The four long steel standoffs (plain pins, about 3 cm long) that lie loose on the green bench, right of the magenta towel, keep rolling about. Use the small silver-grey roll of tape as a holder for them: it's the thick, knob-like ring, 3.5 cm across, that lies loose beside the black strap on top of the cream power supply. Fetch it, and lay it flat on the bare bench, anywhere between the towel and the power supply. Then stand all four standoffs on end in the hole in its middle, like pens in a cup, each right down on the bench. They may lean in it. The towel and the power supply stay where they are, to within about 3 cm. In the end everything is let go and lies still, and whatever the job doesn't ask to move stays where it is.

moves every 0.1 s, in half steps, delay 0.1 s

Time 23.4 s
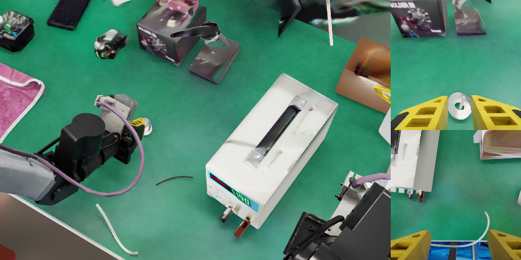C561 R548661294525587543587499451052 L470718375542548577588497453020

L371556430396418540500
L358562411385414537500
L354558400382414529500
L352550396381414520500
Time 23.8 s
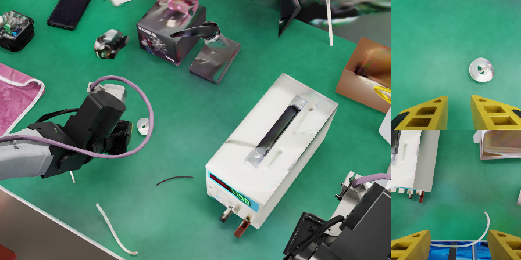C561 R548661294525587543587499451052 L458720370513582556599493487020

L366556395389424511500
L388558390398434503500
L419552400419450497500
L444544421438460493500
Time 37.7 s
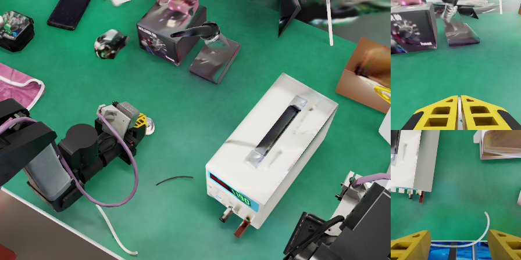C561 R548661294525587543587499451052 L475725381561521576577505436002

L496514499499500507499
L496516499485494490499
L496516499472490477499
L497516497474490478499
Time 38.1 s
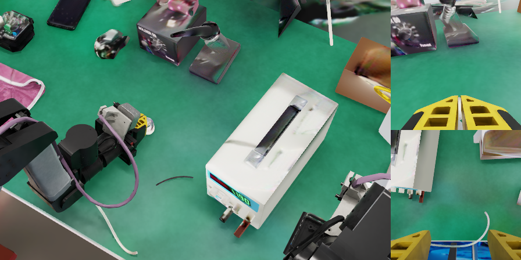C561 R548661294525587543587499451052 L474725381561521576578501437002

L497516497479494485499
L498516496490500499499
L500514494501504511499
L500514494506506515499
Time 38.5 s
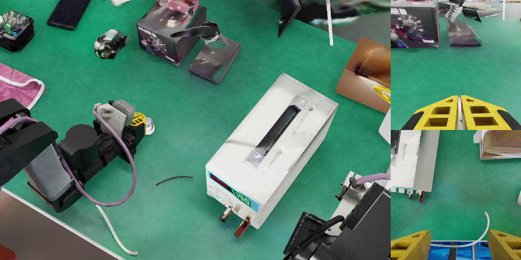C561 R548661294525587543587499451052 L474725381560521577580493440002

L501512496506506518499
L500512494504506514499
L500514494501504511499
L498512496499502510499
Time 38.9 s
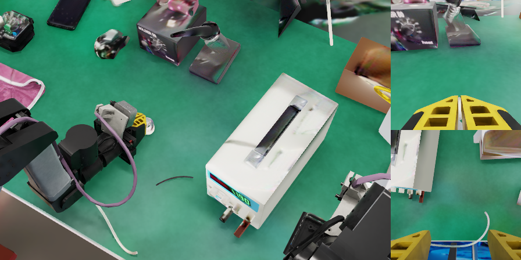C561 R548661294525587543587499451052 L474725381561521577579498438002

L500512494498502509499
L498514496498502509499
L498512496499502507499
L497512497498502506499
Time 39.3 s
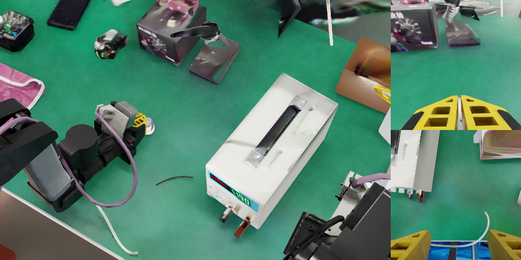C561 R548661294525587543587499451052 L474725381561521577578499438002

L498512496498502506499
L498512496498502506499
L500512494498502506499
L498512496498502506499
L498512496498502506499
L498512496498502506499
L501512496498502506514
L500512494496502505512
L500510497497502503508
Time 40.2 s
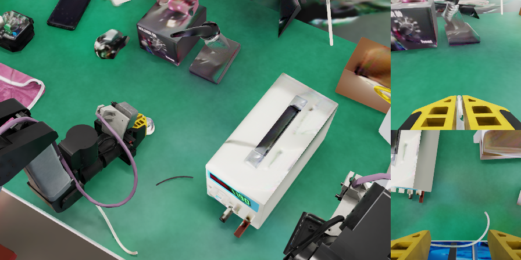C561 R548661294525587543587499451052 L473730379560527575578500438014

L508478506508500496500
L508478506508500496500
L508478506507500495500
L506478508507500495500
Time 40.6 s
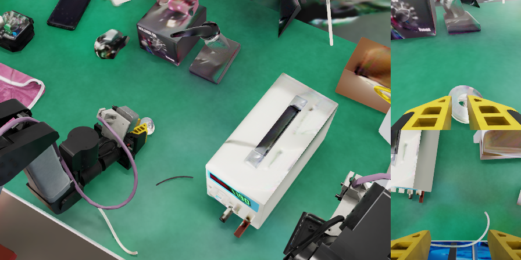C561 R548661294525587543587499451052 L473730379560527575578500437014

L506478508507500495500
L505476507505500497500
L505472507505500497500
L503460505505500497500
L503446505507500495500
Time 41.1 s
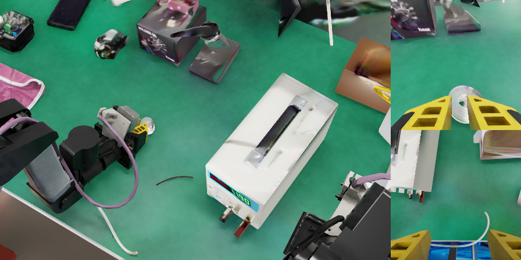C561 R548661294525587543587499451052 L473730379560529575578501437014

L500440506504496495500
L498432506504494495500
L483432504497486500500
L473434504490478505500
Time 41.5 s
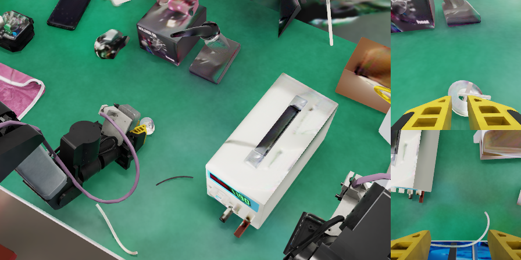C561 R548661294525587543587499451052 L472730378557538572578501437014

L455440501477466512500
L440454499466456519500
L426464498449444523500
L414474496437436528500
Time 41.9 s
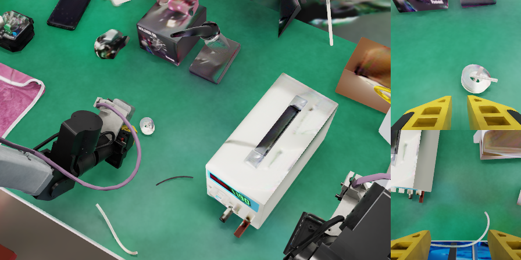C561 R548661294525587543587499451052 L464726375540560570586502449014

L401482484423432526500
L388492474416428526500
L379498466414426519500
L385506463412428515500
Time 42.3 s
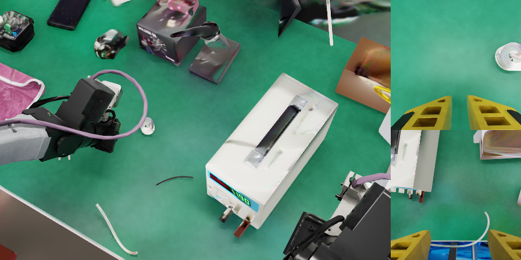C561 R548661294525587543587499451052 L451724374509588546597501477014

L404516459418436504500
L423516461428444499500
L448514472448454493500
L469514487465464489500
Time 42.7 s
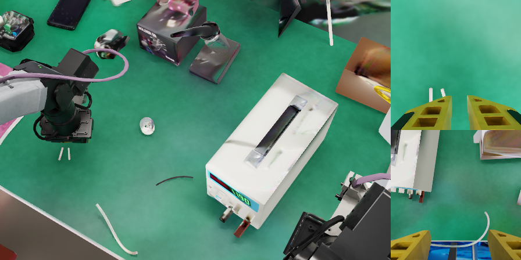C561 R548661294525587543587499451052 L435730367496600503600504505014

L487514502485474487500
L500514518499480489500
L510510532511486491500
L512510536515490492500
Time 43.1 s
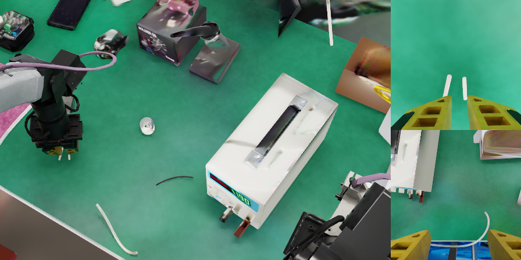C561 R548661294525587543587499451052 L432734362497599489599504512014

L509508536516490493500
L507504538519492493500
L508502541518492494500
L508498541519492495500
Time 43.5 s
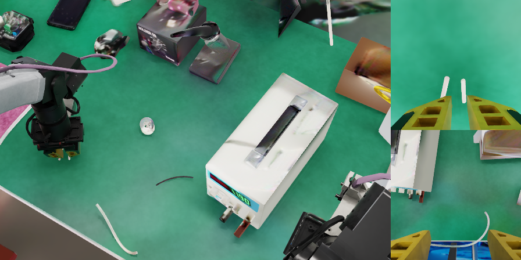C561 R548661294525587543587499451052 L432735362498599488599504513014

L508496543521492494500
L508496543521492494500
L507496538518492494500
L505494528514494496500
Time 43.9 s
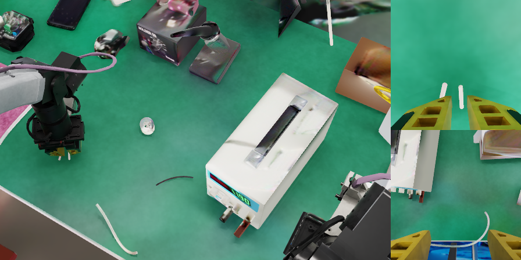C561 R548661294525587543587499451052 L433735364500600492599502515014

L505494519510496498500
L502494513507498498500
L502494507
L500494503
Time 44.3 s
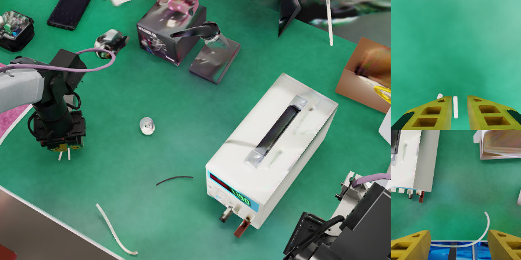C561 R548661294525587543587499451052 L434736367501600496599500517014

L500494500
L498494499
L498494499
hold
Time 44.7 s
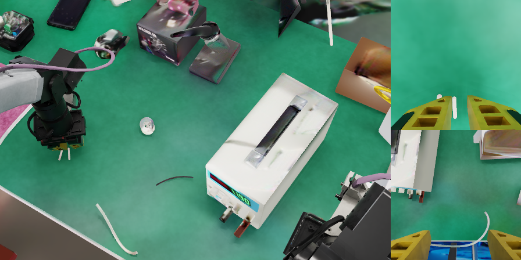C561 R548661294525587543587499451052 L434735367501600497599499517014

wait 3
L498504496
L498508493496500502500
L496516492493500502500
L498522490492498504500
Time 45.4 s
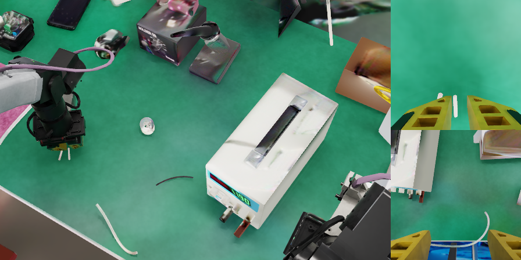C561 R548661294525587543587499451052 L434735367501600497599499517014

L498528487489498504500
L497534485488498505500
L497534485488500505500
L496530486488500505500
L498524490490500505487
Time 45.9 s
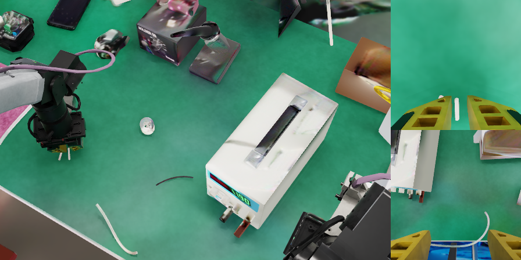C561 R548661294525587543587499451052 L433737366501600495598500518014

L498522490492500504487
L495522490492500504500
L493522489492500504500
L490520481488500505500
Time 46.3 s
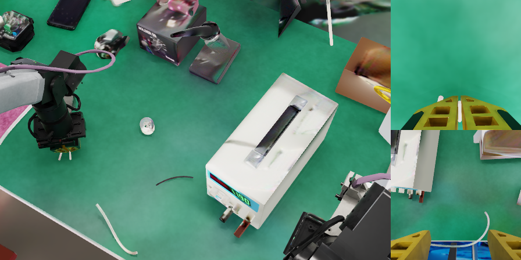C561 R548661294525587543587499451052 L433737366501600494598500518002

L486516473484500507500
L485500477482500509499
L486484483484502510499
L497460510499506510499
L509438545518510507499
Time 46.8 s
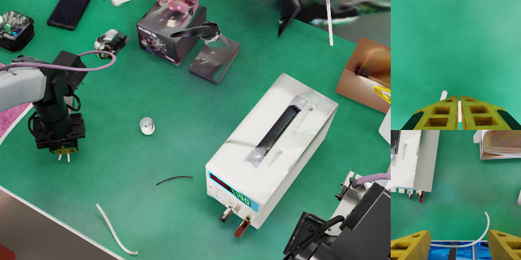C561 R548661294525587543587499451052 L432735364498599489598504518002

L534424578547520503499
L550418592565528500499
L569418582583540497499
L579418574597546493499
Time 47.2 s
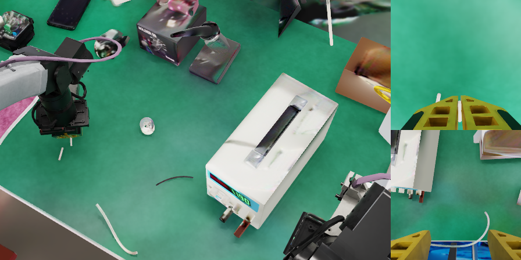C561 R548661294525587543587499451052 L438727374497599512600502508002

L587420552605552487499
L598412551615556482499
L609394545622560470499
L617374538627562461499
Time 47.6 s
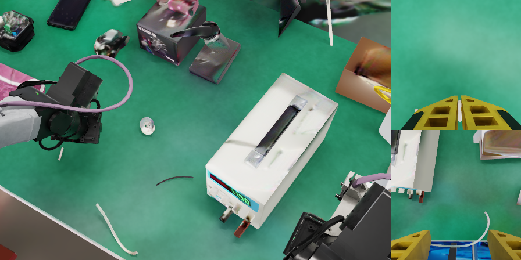C561 R548661294525587543587499451052 L449723372514582555597499476002

L609362526626558449499
L603352514624556443499
L586370504610552444499
L574386489600550443499
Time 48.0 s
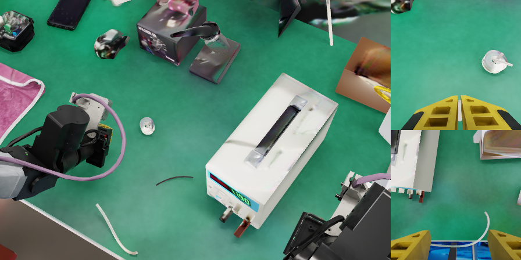C561 R548661294525587543587499451052 L457719371538555575590499456002

L561430483577544455499
L548470480557538467499
L534488484539528478499
L528482495530520483499
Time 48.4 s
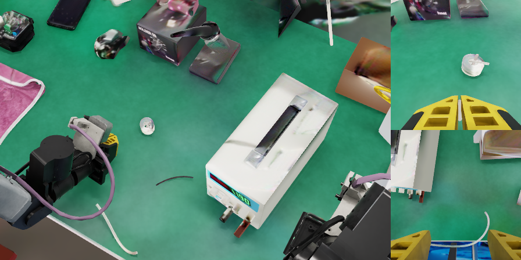C561 R548661294525587543587499451052 L460727366554540574581499442002

L526452506528514482499
L522446508526510485499
L518444510523508485499
L515452507520506488499
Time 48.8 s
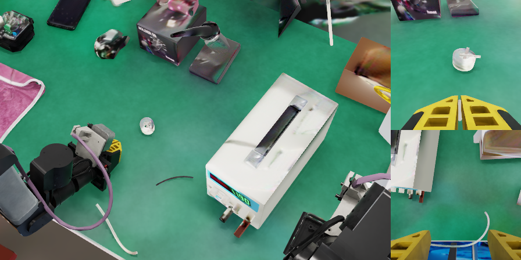C561 R548661294525587543587499451052 L462727366558535574579499439002

L513458506516506490499
L512462505516506490499
L509468505514504493499
L507472504511502493499
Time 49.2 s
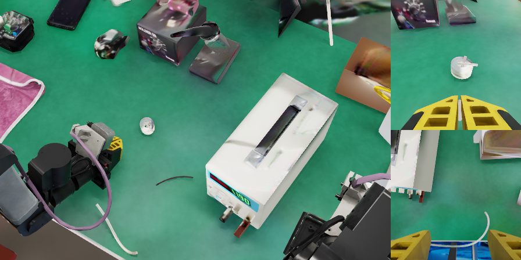C561 R548661294525587543587499451052 L463724366560530574578499437002

L503484503507502495499
L503490503
L502496501
hold
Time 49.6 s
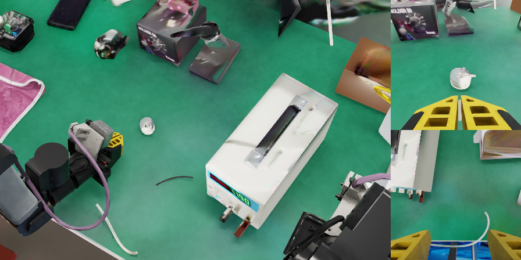C561 R548661294525587543587499451052 L463721367561526575577500436002

L500504500
L498506499
L498506499
L498506499
L500504500
hold
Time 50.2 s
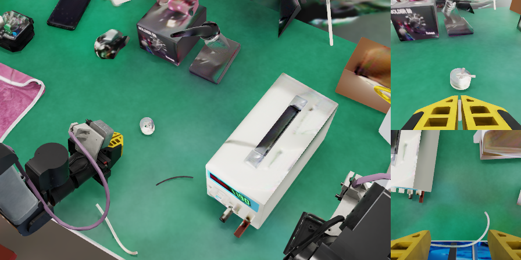C561 R548661294525587543587499451052 L463721366561526574577500436002

hold
L503502505503500505499
L506504508506500508499
L520506522517504520499
L532504537526508528499
L546500551539512538499
L550500553545514546499
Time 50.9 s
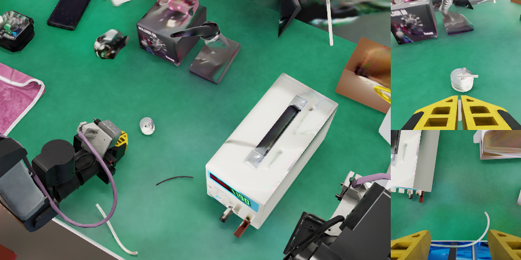C561 R548661294525587543587499451052 L467723371561526574574514434002

L547504550547514547499
L542508546545512546499
L533508533534510537499
L525502523526508528499
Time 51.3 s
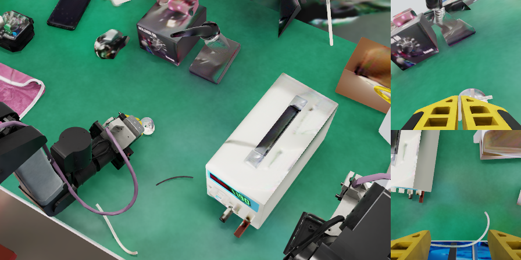C561 R548661294525587543587499451052 L473726379561524575563542435002

L517494511518504515499
L513494506512502510499
L510496503506500505499
L510494503
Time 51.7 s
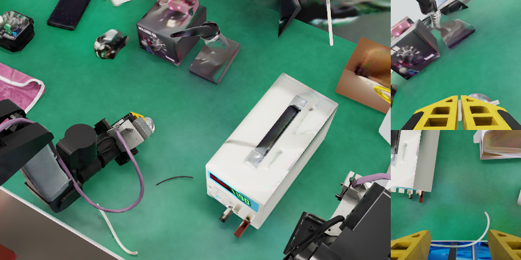C561 R548661294525587543587499451052 L474725380562523575559551437002

L510494503
L510494503
L509496502
hold
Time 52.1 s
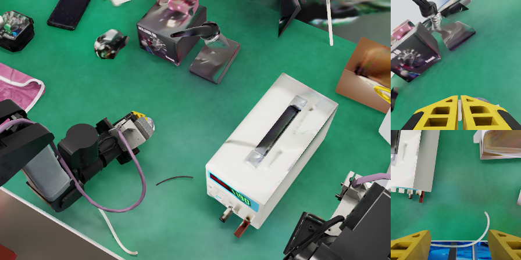C561 R548661294525587543587499451052 L475724380562522576559552438002

L500502500491496489499
L500502500480494478499
L500502500457488451499
L501502498440482428499
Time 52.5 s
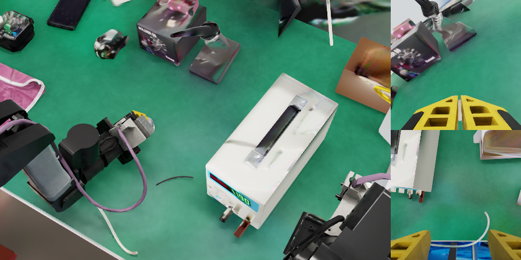C561 R548661294525587543587499451052 L475725380561522576564543436002

L500500500440482428499
L500500500448484435499
L500500500464488456499
L501502498478494474499
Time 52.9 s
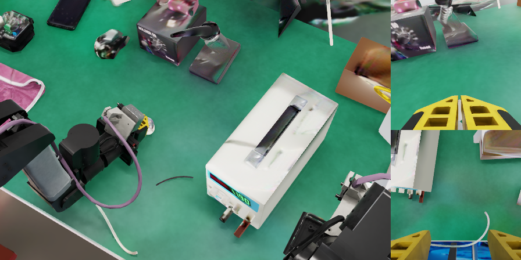C561 R548661294525587543587499451052 L475725380561522576577506436002

L500506500488496487499
L500510500492498494499
L502512501494500498499
L502512501
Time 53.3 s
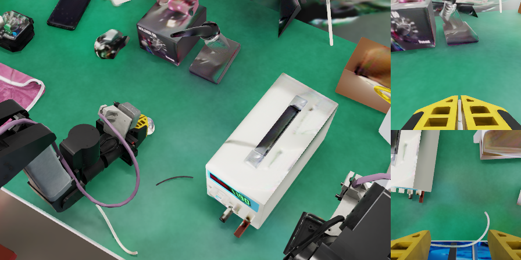C561 R548661294525587543587499451052 L475726380561524576578501437002

L502508501498500499499
L500508500
hold
L502496501
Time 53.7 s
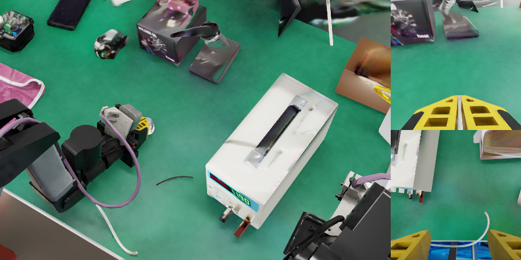C561 R548661294525587543587499451052 L475729380561525575578501437002

L502492501
L502492501
L502492501
L502494501
L500496500
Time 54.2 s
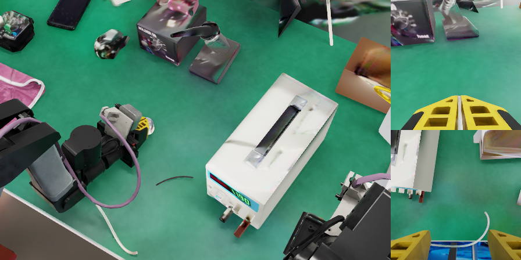C561 R548661294525587543587499451052 L475728380561524576578501437002

hold
hold
hold
hold
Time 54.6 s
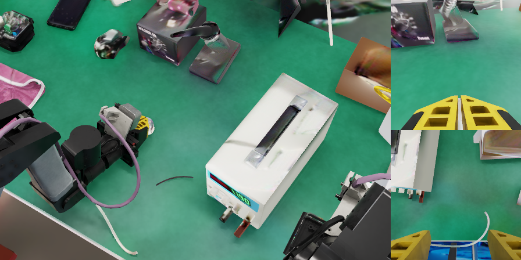C561 R548661294525587543587499451052 L475727380561524576578500437002

hold
L500502500499500502514
L500500500499500502512
L500502500499500502509
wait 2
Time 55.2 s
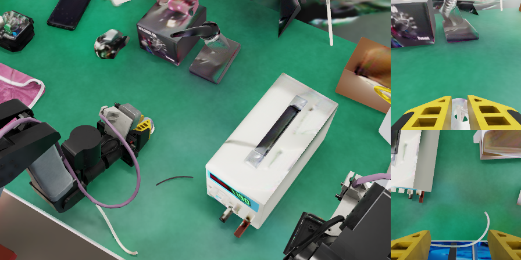C561 R548661294525587543587499451052 L475727380561524576578500437014

hold
hold
hold
L500492500
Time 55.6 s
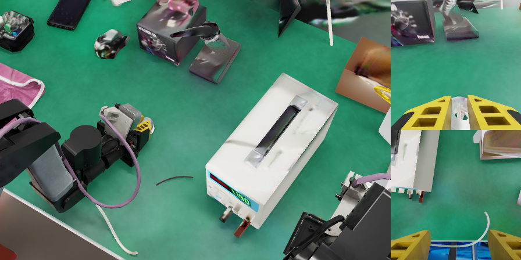C561 R548661294525587543587499451052 L475728380561525576578500437014

L500486500
L500472500
L502456501
L497450500502500501500
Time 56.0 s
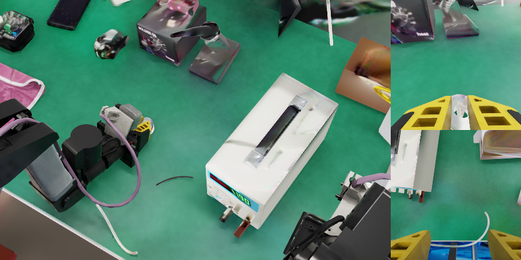C561 R548661294525587543587499451052 L475727380561526575578500437014

L491458498496498505500
L475480492484492513500
L459500486474488522500
L437516481457480532507
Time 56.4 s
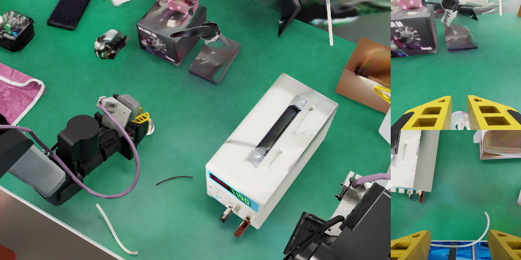C561 R548661294525587543587499451052 L474719380559528576579500438014

L418530476442472540507
L395542472426466547500
L380550469414460553500
L364560456401458555500
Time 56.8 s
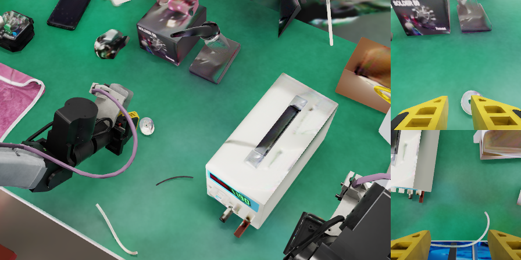C561 R548661294525587543587499451052 L465716379543555571586498449020

L354570440391456555500
L353570426388458549500
L358566417387460544500
L373570412392466535500
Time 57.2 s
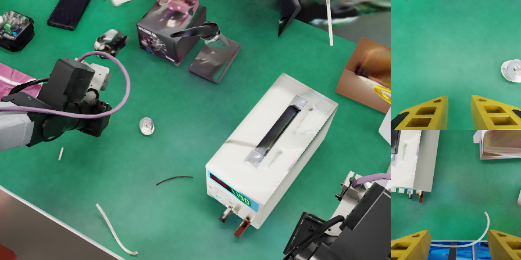C561 R548661294525587543587499451052 L447719379515588546596499471020

L389566409400470528500
L413558417418476520500
L434548429434480513500
L457542443454488508500
